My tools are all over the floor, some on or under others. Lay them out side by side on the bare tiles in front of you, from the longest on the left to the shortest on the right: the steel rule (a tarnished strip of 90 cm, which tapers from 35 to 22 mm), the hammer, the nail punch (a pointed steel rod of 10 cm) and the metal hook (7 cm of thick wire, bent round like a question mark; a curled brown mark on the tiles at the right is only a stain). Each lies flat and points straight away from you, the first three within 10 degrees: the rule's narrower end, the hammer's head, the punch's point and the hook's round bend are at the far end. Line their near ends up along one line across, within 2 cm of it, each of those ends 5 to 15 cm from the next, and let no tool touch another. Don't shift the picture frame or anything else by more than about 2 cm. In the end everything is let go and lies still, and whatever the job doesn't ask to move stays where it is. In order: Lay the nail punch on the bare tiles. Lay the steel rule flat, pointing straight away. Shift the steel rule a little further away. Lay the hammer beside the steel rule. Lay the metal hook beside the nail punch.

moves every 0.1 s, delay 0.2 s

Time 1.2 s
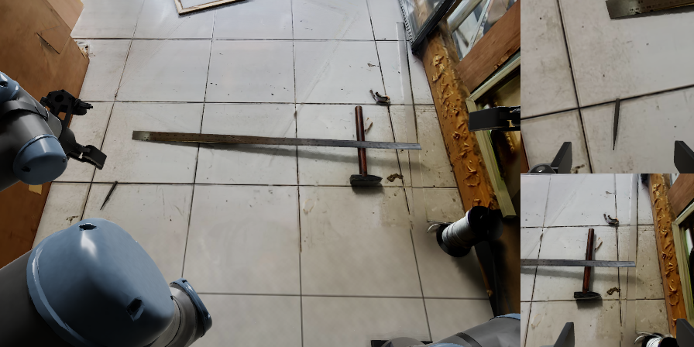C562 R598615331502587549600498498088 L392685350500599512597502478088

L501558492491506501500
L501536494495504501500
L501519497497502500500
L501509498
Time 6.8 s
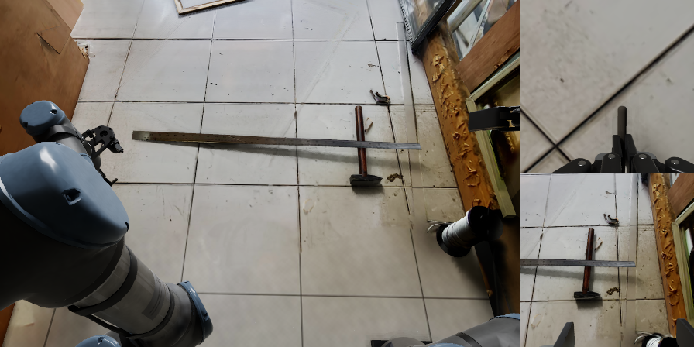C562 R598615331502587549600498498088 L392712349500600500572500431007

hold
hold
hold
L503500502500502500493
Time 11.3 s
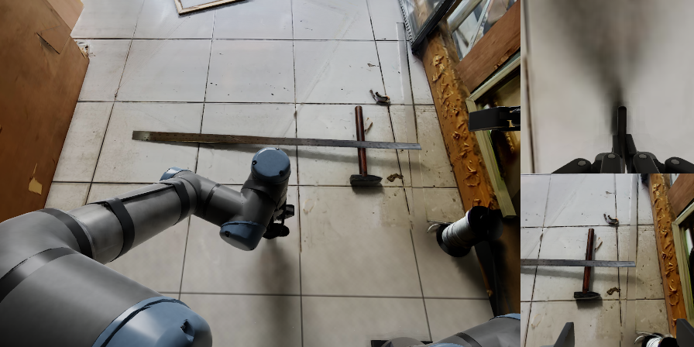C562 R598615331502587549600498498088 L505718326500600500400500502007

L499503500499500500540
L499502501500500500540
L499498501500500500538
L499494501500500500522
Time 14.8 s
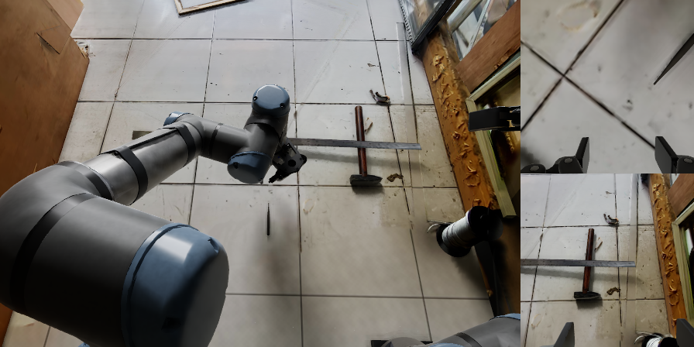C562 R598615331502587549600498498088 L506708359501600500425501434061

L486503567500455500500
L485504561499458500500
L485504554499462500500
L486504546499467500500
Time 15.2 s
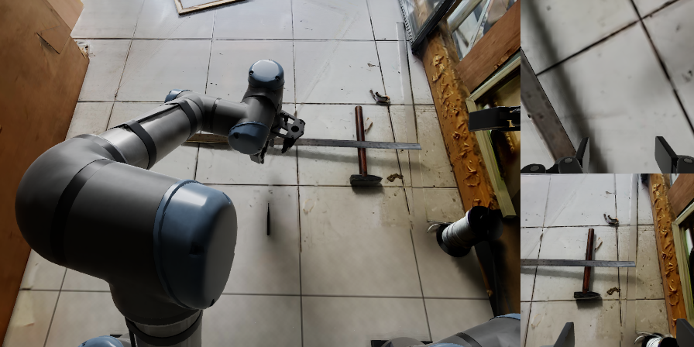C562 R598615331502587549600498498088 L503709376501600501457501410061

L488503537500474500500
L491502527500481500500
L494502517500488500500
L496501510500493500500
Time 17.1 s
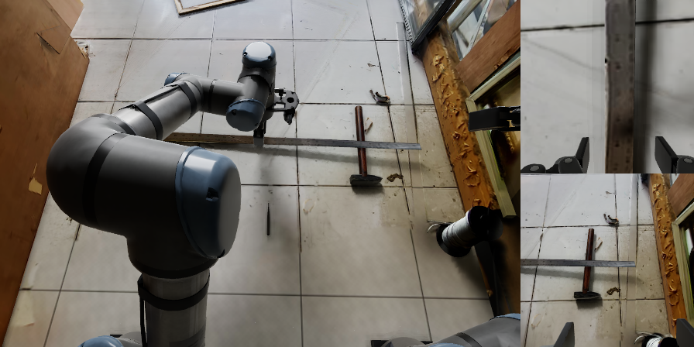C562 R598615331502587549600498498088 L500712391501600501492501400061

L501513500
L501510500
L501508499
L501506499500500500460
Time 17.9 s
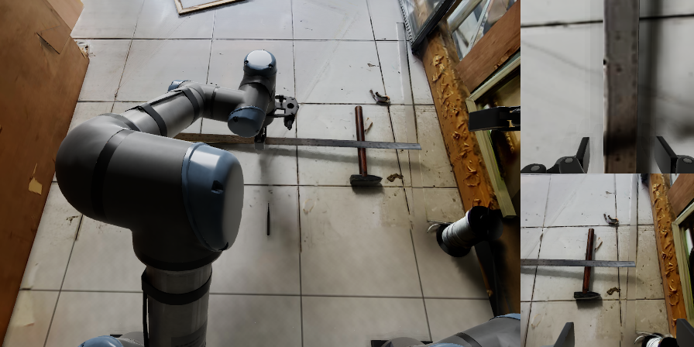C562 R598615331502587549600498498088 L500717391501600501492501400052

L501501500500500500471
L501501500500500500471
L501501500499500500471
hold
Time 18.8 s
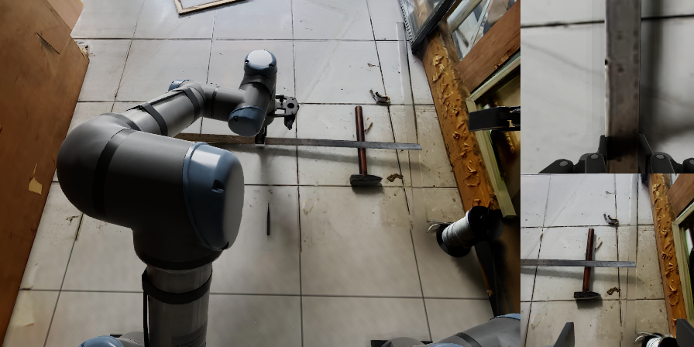C562 R598615331502587549600498498088 L500718391500600500492500400029

L500488499
L500483499
L501478501
L501475502
L501475502
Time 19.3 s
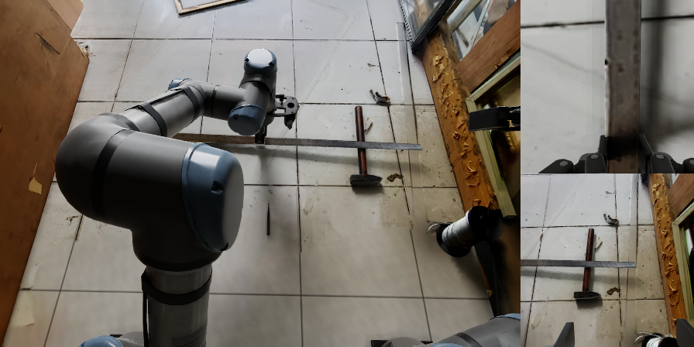C562 R598615331502587549600498498088 L500716390500600499492499400029

L501474502
L501474501
L501474501
L501475501
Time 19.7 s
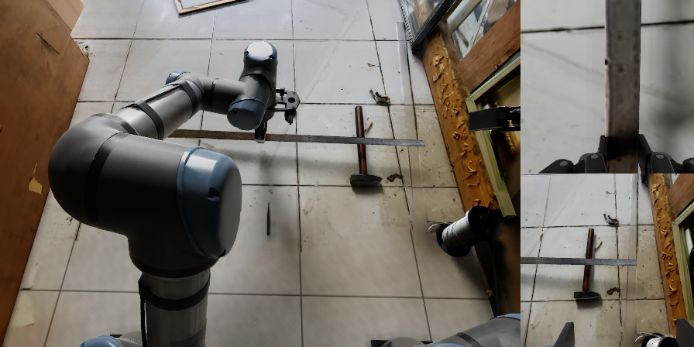C562 R598615331502587549600498498088 L500711390500600499492499400029

L501475501
L500480501
L500485501
L500489501
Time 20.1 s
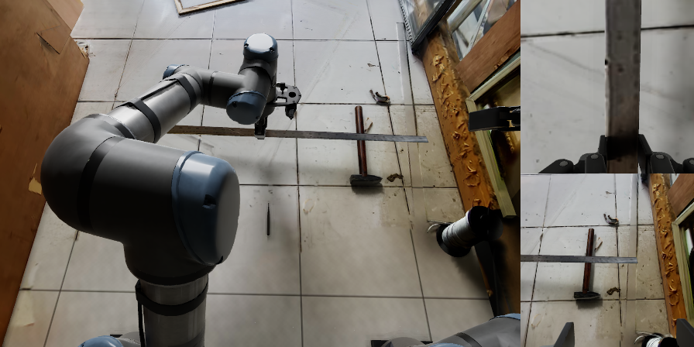C562 R598615331502587549600498498088 L500706390500600499492499400029

L500493501
L500494501
L501496501
L500497501
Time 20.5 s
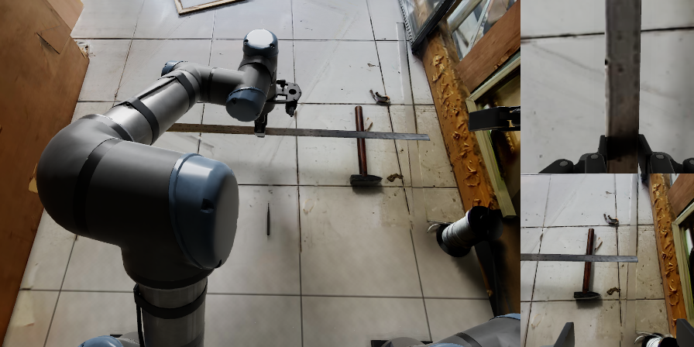C562 R598615331502587549600498498088 L500704390500600499492500400029

hold
hold
hold
hold
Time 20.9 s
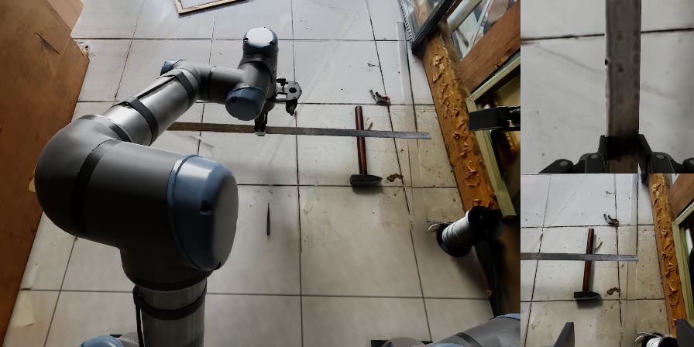C562 R598615331502587549600498498088 L501703391501600500492500400029

hold
L499501501500498501490
L497501504500495501490
L492501508500489501490
L487502513500483500490
L480502518500476500490
L475502522500469500490
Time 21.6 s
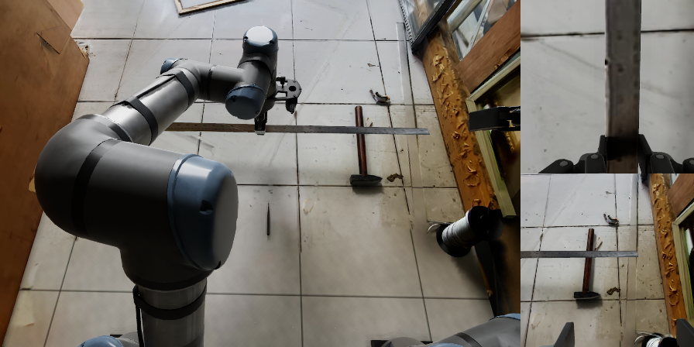C562 R598615331502587549600498498088 L500702392500600500496500400029

L470501526500463500490
L465501530500458500490
L461502532500454500490
L457502534500451500490
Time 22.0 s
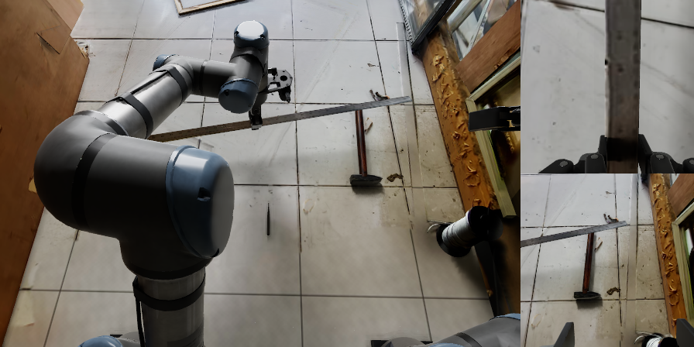C562 R598615331502587549600498498088 L494702397500600501520501402029

L454502534499448500490
L451502534499447500490
L450502533499446500490
L450502532500447500490
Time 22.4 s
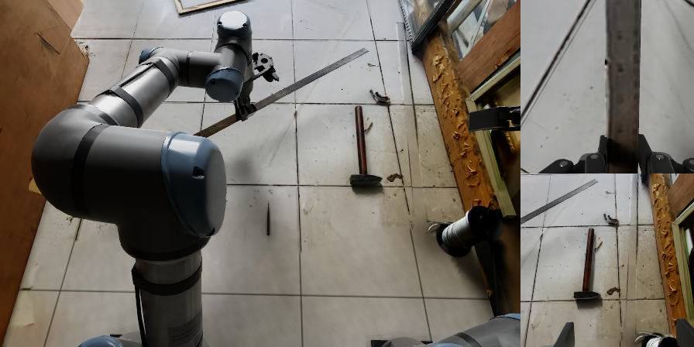C562 R598615331502587549600498498088 L484702405500600501557501418029

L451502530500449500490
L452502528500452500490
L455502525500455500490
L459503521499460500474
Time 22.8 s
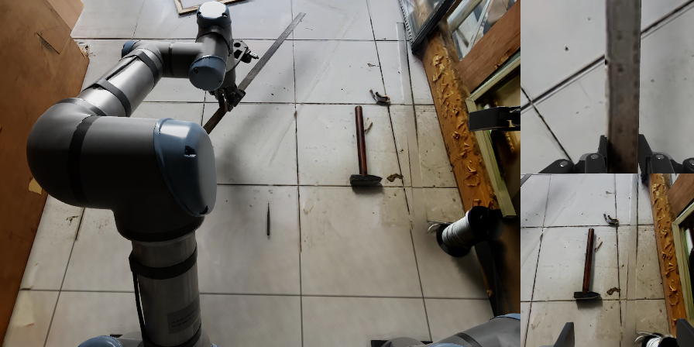C562 R598615331502587549600498498088 L473702413500600501587501451028

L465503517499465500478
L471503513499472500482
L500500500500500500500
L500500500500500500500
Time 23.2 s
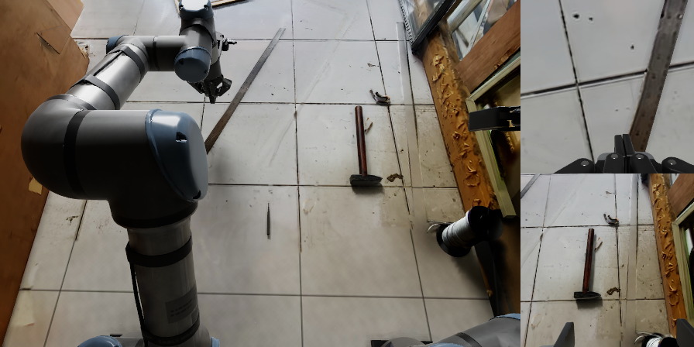C562 R598615331502587549600498498088 L463702418499600500599501483002

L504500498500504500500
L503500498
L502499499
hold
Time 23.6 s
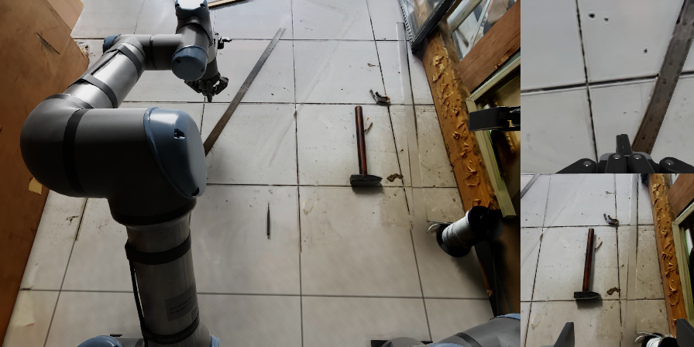C562 R598615331502587549600498498088 L461702419499600500599501487001

hold
L506501496500505500540
L510501493500509500540
L514503491500513500540
L517504489500516500539
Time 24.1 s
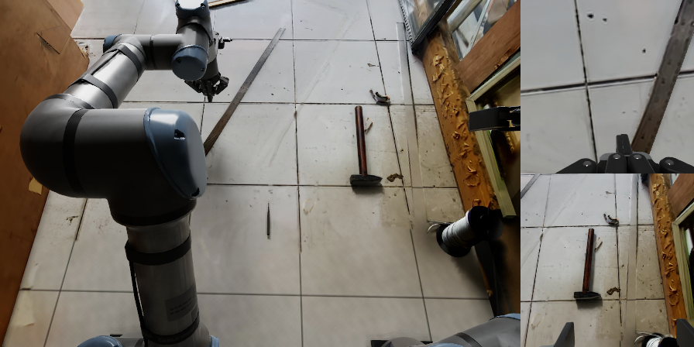C562 R598615331502587549600498498088 L462702419499600500599501486001

L518507489500516500523
L518509489500516500507
L516512490500515500500
L515514491500514500500
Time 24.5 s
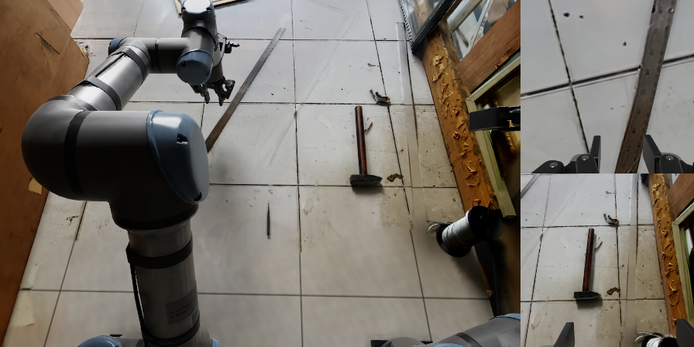C562 R598615331502587549600498498088 L465703416499600501597501474041

L513516492500512500500
L511518493500510500500
L508515495499508500500
L506517496499506500500
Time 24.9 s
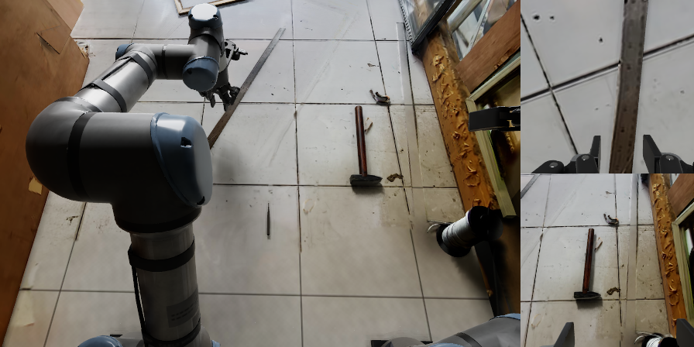C562 R598615331502587549600498498088 L469706414500600501593501463041

L504517496499504500500
L503517497499503500500
L503517497
L502517498
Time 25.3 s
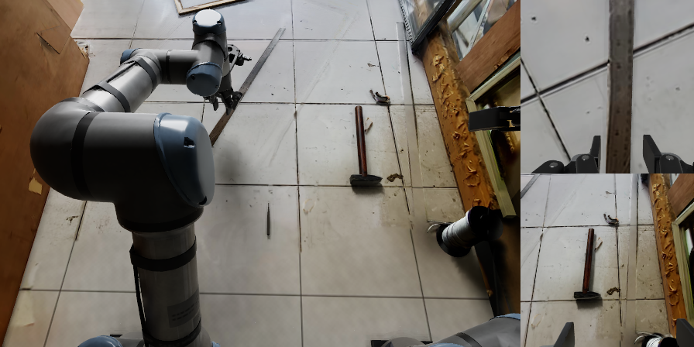C562 R598615331502587549600498498088 L471709413500600501591501458041

L502516498500502500500
L501514499
L501513499
L501513499
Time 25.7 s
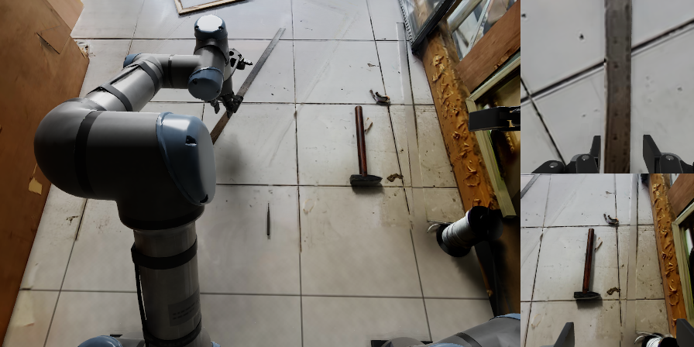C562 R598615331502587549600498498088 L471712413500600501590501457041

L501512499
L501512499
L500511499
L500510499
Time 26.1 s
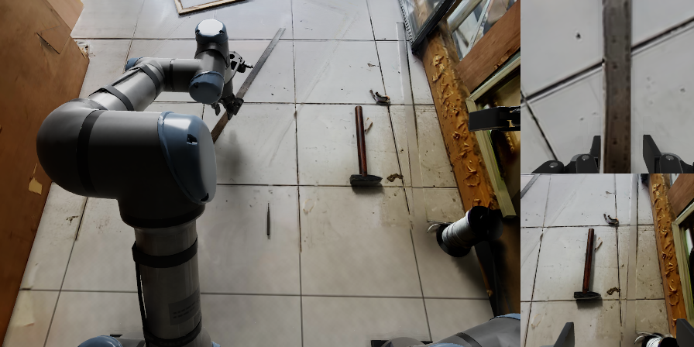C562 R598615331502587549600498498088 L471715413500600501590501456041

L500509499
L500509499
L500508499
L500508499
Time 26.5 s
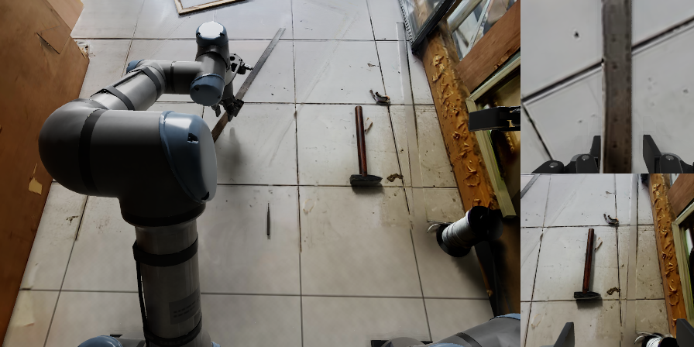C562 R598615331502587549600498498088 L471716413500600501590501456041

L500507499
L500507499
L500507499
L500507499
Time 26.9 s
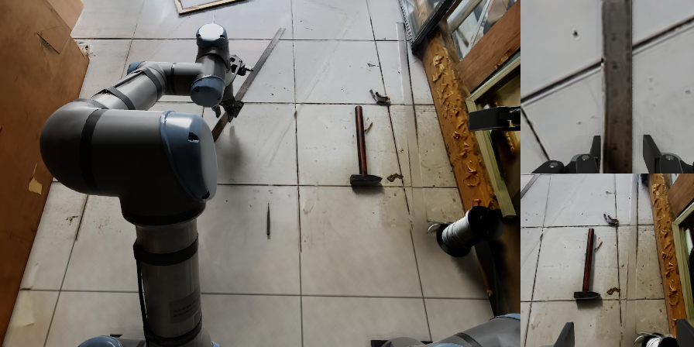C562 R598615331502587549600498498088 L471717413500600501590501456041

L500507499
L500507499
L500507499
L500507499
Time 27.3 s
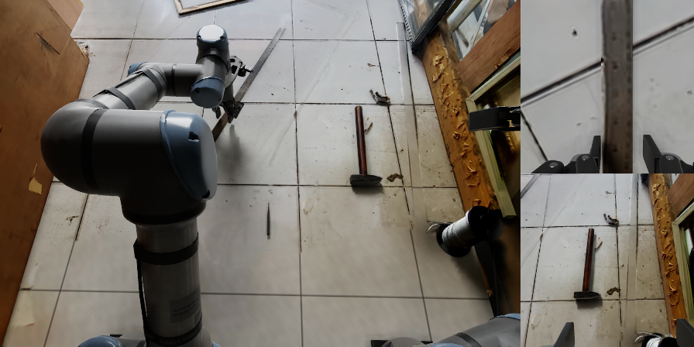C562 R598615331502587549600498498088 L471718413500600501590501456041

L500507499
L500506499
L500505499
L500504499
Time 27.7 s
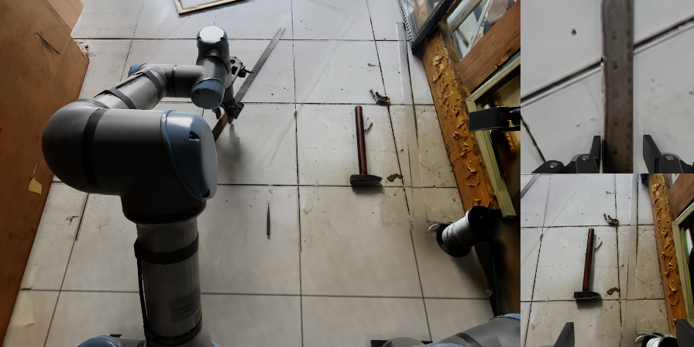C562 R598615331502587549600498498088 L471719413500600501590501456041

L500504499
L500503499
L500503499
hold
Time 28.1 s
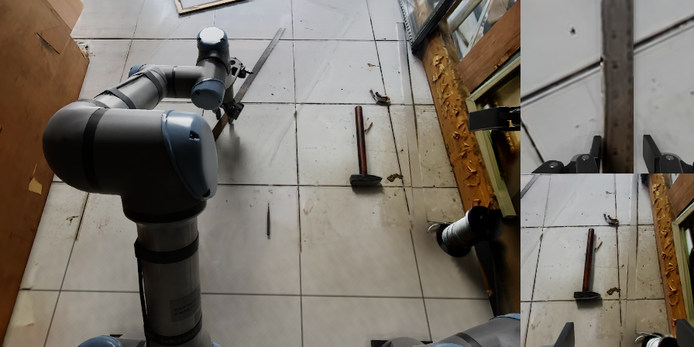C562 R598615331502587549600498498088 L471720413500600501590501456041

hold
hold
hold
L500499500500500500460
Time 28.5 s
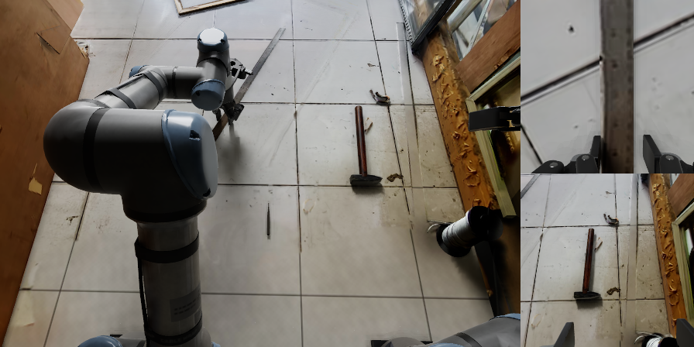C562 R598615331502587549600498498088 L471721413500600501590501456041

L500499500500500500460
L500499500500500500460
hold
L500497498499500500472
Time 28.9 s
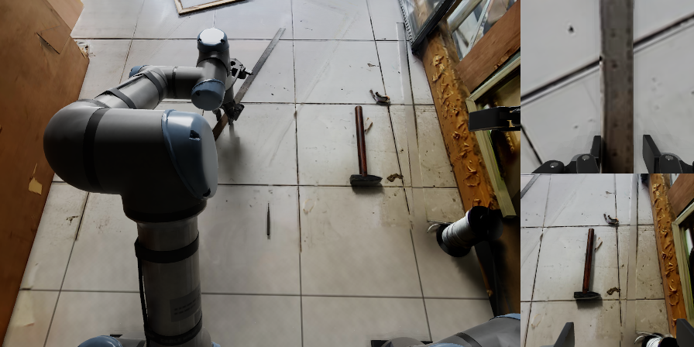C562 R598615331502587549600498498088 L471720413500600501590501456034

L500498498499500500472
L500498498499500500472
L500497499
L500498499
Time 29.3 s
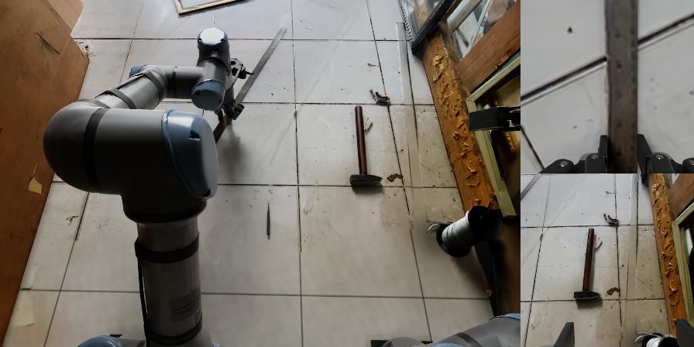C562 R598615331502587549600498498088 L472720413500600500590500456029

L500498500
L500498500
L500494500
L500490500
L500485500
L500481501
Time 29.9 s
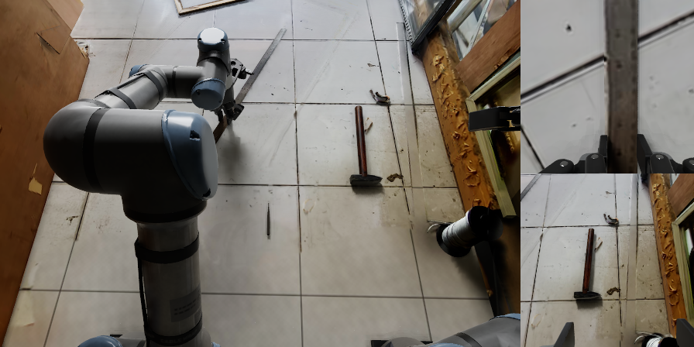C562 R598615331502587549600498498088 L472720412500600500590500456029

L500477502
L500476502
L500476502
L500475502
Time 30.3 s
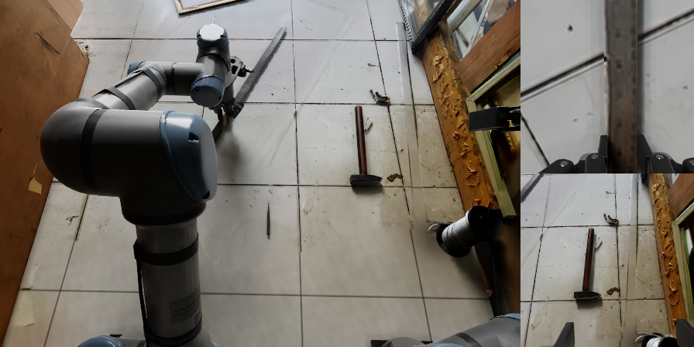C562 R598615331502587549600498498088 L472717412500600499590500456029

L500480502
L500485502
L500490502
L500493502
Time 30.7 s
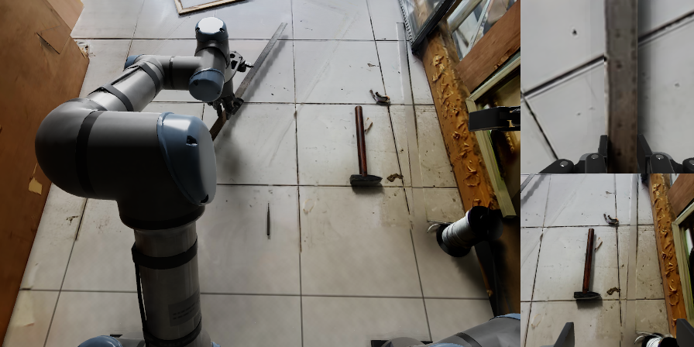C562 R598615331502587549600498498088 L472713412500600499590500456029

L500495502
L500497501
hold
hold
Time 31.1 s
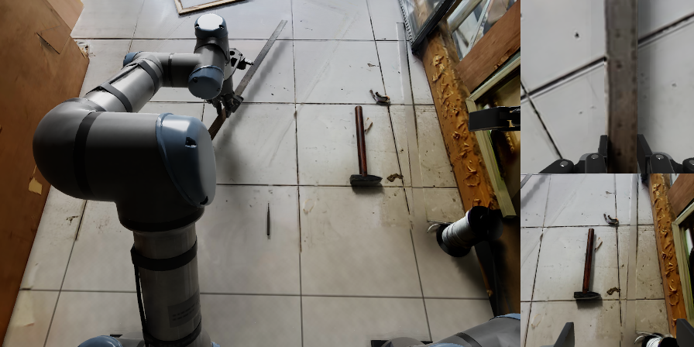C562 R598615331502587549600498498088 L472711412500600500590500456029

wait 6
L495501502500495500490
L490501505500491500490
L485501508500487500490
L482501510500484500490
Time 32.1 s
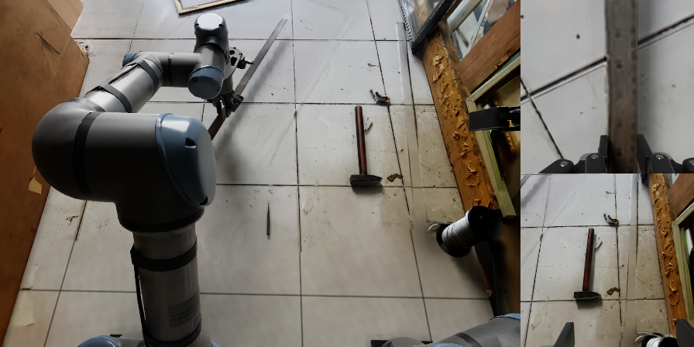C562 R598615331502587549600498498088 L471710412500600500590500457029

L480500512500482500490
L480501512500482500490
L479501512500481500490
L479502511500482500490
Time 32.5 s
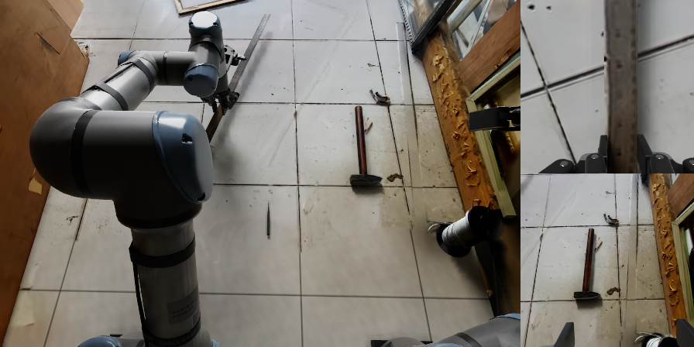C562 R598615331502587549600498498088 L468710414500600500595500468029

L480504511500482500490
L480506511500482500490
L482510510500484500490
L485513509500486500490
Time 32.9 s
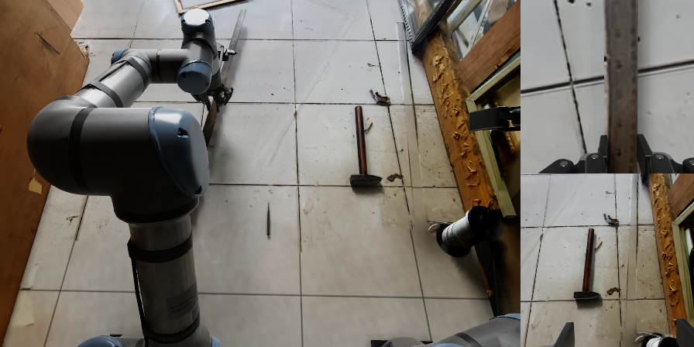C562 R598615331502587549600498498088 L463711417500600500599500483029

L489516507500490500490
L493518505500494500490
L496515503500497500490
L497514502
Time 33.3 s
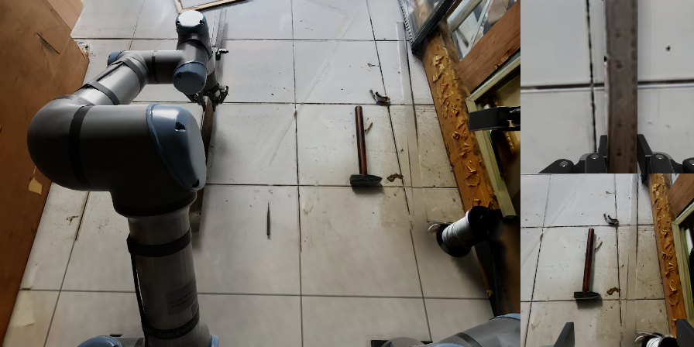C562 R598615331502587549600498498088 L459714419500600500600500495029

L498514501
L499513500
L499511500
L500509500
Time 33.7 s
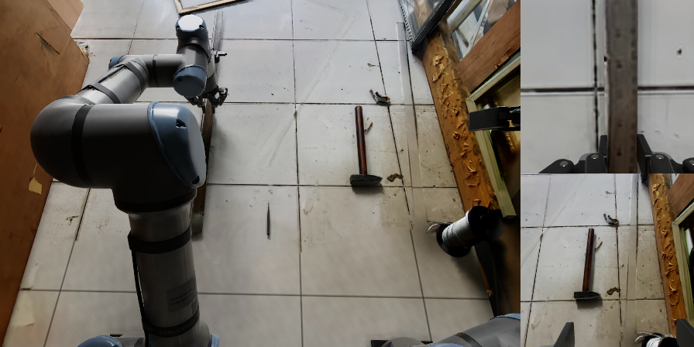C562 R598615331502587549600498498088 L459717420500600500600500497029

L500507500
L500505500500500500540
L500504500500500500540
L499503500500500500540
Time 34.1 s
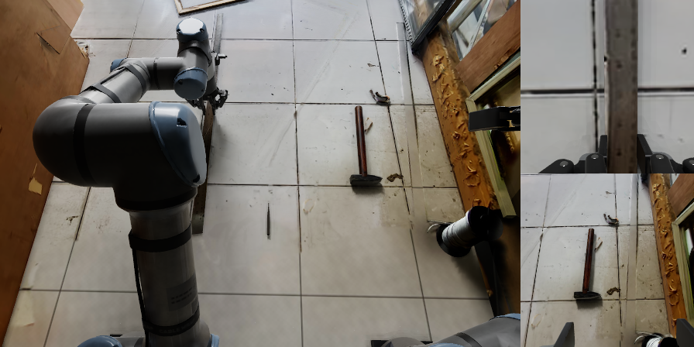C562 R598615331502587549600498498088 L459719420500600500600500497029

L499502500500500500540
L500499499500500500540
L500496499500500500532
L500491499500500500519
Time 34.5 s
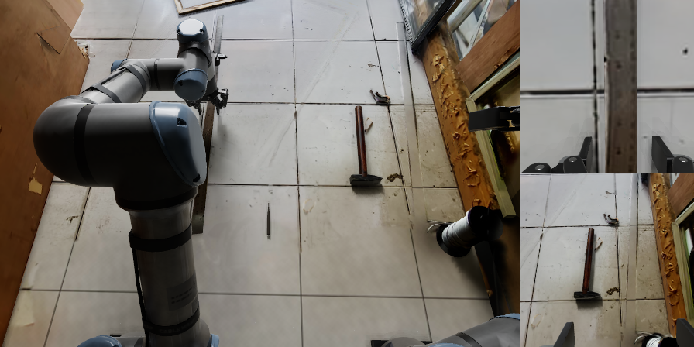C562 R598615331502587549600498498088 L459720420500600501600500497062

L500486500500500500519
L500482500500500500509
L500479501
L500478501
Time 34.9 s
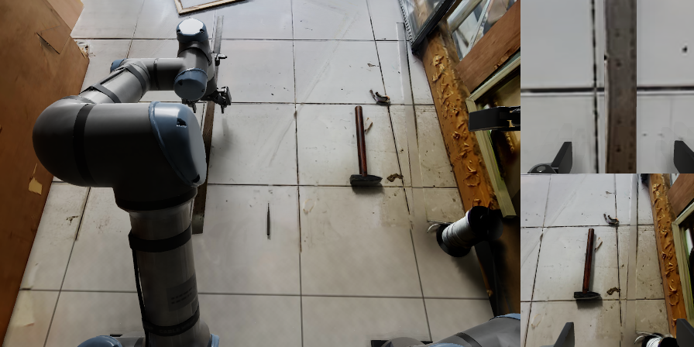C562 R598615331502587549600498498088 L459719419500600500600500497087

L500478501
L500482501
L500486501
L500491501
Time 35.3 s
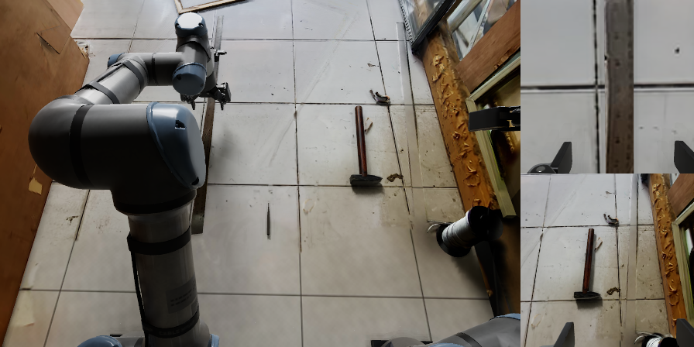C562 R598615331502587549600498498088 L459715419500600500600500497088

L500493501
L500496501
L500498501
hold
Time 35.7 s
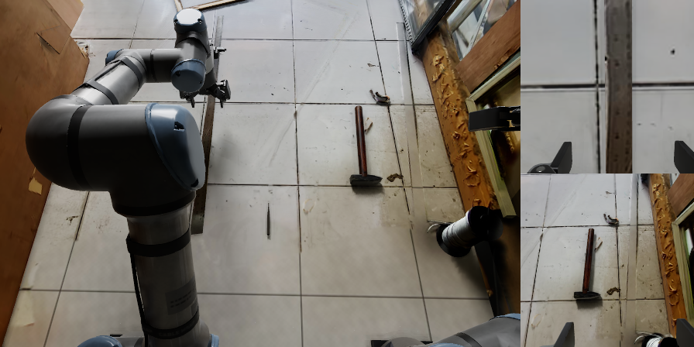C562 R598615331502587549600498498088 L459712419500600500600500497088

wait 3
L497497499
L488484497501499499500
L475464493502499498500
L460440485504499497500
